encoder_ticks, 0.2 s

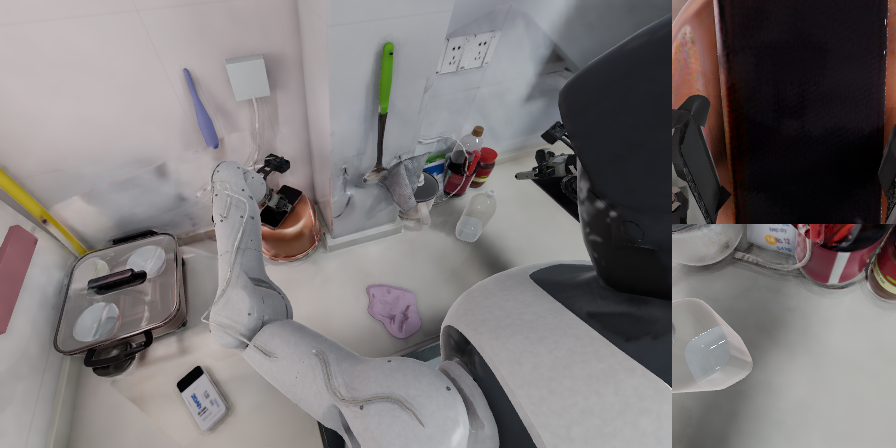R joints -78 -44 124 -105 -22 -28 79, 455 -449 488, 75 31 -58, 38 -92 -1, 121. L joints 15 -55 -43 -51 29 -42 -64, 634 289 414, 40 -36 -84, -73 -68 -5, 79. Camera 18 320 1071, 58 -20 -79, -34 -94 -1
1157,1542,3454,849,1795,1733,2945,121,2218,1419,1564,1472,2380,1572,1316,79

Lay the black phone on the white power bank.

1157,1542,3454,849,1795,1733,2945,121,2219,1424,1564,1462,2379,1579,1313,38
